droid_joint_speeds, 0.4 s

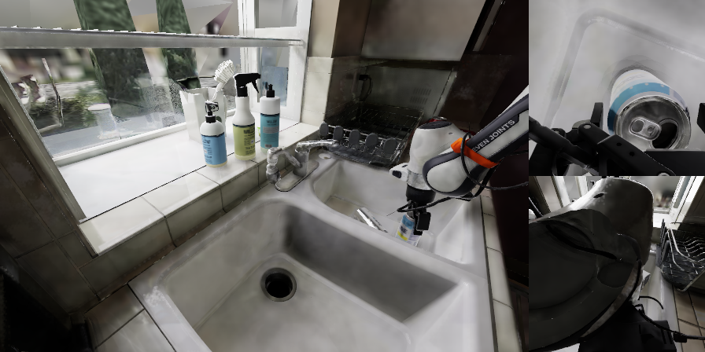R joints -15 4 -16 -151 -16 149 -41, 332 -224 -108, -16 -8 -98, -41 91 -1, 87. Camera 343 493 400, 58 -62 -52, -73 -69 0

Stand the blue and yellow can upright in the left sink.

[0.00, 0.00, 0.00, 0.00, 0.00, 0.01, 0.00, 0.01]
